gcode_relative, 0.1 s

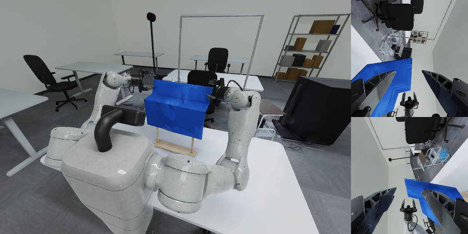R 576 -185 470, 70 70 -15, -24 2 -97, 65. L 606 171 473, 73 -65 -20, 23 -4 97, 65. Camera -225 -255 773, 80 27 -53, 32 -95 0

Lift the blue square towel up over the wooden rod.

T1 G91 G1 X-2.0 Y-7.1 Z5.6 A0.0 B0.1 C0.2 S71.3
T2 G91 G1 X-0.9 Y8.2 Z4.5 A-0.1 B0.4 C-0.4 S70.7
